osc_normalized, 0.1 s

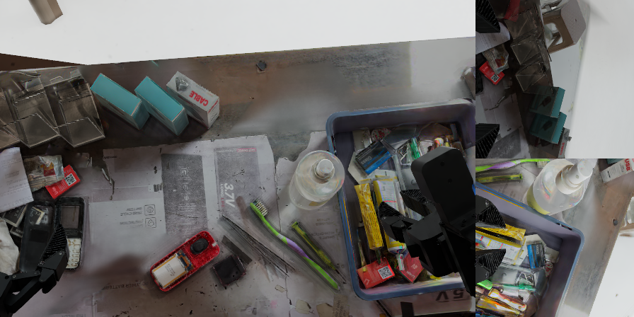R 247 -190 121, 41 16 -90, 41 -91 3, 26. L 272 327 151, 79 -23 -56, -27 -96 3, 105. Camera 170 44 916, 20 -2 -98, -8 -100 0

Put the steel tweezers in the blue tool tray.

[-0.062, 0.037, -0.002, -0.013, 0.039, 0.023, 0.51, 0.000, 0.000, 0.000, 0.000, 0.000, 0.000, -1.00]
